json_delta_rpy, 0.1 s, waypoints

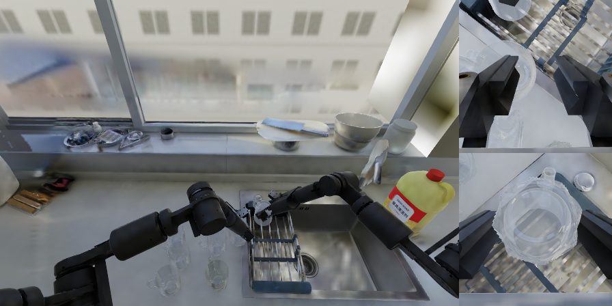R 658 -146 72, 38 40 -84, 72 -70 0, 68. L 537 -58 119, 27 -36 -89, -80 -60 0, 34. Base. Camera 116 0 805, 78 -1 -63, 0 -100 0

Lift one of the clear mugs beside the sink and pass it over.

{"right": {"position": {"x": 2.9, "y": -0.3, "z": -20.6}, "rotation": {"roll": 0.2, "pitch": -0.1, "yaw": -0.2}, "grip": 0.35}, "left": {"position": {"x": 0.8, "y": -0.1, "z": -8.9}, "rotation": {"roll": -0.1, "pitch": 0.2, "yaw": -0.3}, "grip": 0.45}, "base": {"forward": -0.4, "left": -0.1, "turn_left": 0.0}}
